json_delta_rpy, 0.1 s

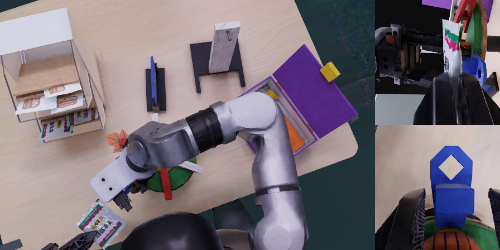R 187 62 123, -17 41 -90, 94 35 -1, 34. L 112 148 146, 27 -96 -6, -7 4 -100, 2. Camera 93 -26 968, 19 -7 -98, -34 -94 0

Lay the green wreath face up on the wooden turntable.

{"right": {"position": {"x": 1.3, "y": -1.9, "z": 9.5}, "rotation": {"roll": 0.0, "pitch": -0.2, "yaw": 0.0}, "grip": 0.52}, "left": {"grip": 0.00}}
